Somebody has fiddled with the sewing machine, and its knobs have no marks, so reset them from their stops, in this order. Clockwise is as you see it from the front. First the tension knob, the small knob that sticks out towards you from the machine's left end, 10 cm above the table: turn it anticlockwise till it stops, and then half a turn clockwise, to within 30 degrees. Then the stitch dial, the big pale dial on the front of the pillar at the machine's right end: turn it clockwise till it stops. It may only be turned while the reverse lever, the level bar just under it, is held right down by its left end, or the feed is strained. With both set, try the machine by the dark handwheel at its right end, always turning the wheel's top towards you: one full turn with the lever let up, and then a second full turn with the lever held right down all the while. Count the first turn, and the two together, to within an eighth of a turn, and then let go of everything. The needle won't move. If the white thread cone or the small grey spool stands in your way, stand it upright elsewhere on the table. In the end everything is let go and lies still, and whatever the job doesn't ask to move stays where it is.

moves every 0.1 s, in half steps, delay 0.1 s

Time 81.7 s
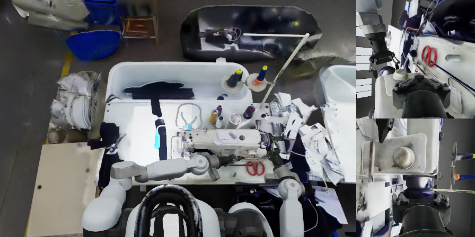C567 R612816360488529595497404529076e598762207 L584832335586547523458588479000e432777301

R502506499535500501500
R502506499535502501500
R502506499535502501500
R502506499535500501500
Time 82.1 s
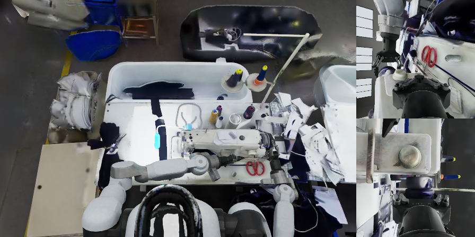C567 R612814360488501599497400500076e592770212 L584832335586547523458588479000e432777301

R502506499530500501500
R502506499527500502500
R502504499522500502500
R502504499518500502500
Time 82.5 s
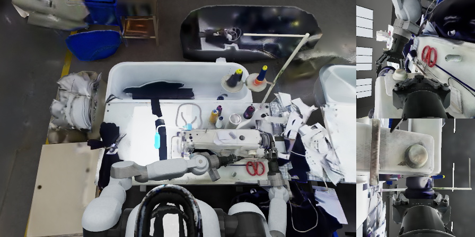C567 R612812360487477596498403477076e589777221 L584832335586547523458588479000e432777301

R502504499512502502500
R502504499507502502500
R502502499504500500526 Le500494511
R501500497502500499526 Le500492511
